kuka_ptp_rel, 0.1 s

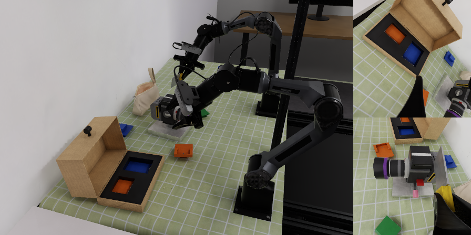R joints 1 99 -71 57 61 -108, 375 -132 199, 23 73 -64, 97 -19 13, 12. L joints -1 55 -52 0 48 -48, 264 300 262, 74 4 -67, 53 -65 54, 59. Camera 0 1059 745, 27 -81 -52, -95 -32 0

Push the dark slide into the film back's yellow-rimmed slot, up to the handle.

R: PTP_REL {A1 -0.09, A2 2.54, A3 -1.04, A4 -0.57, A5 0.11, A6 -0.46}
R: GRIP(0.0)
L: GRIP(59.9)
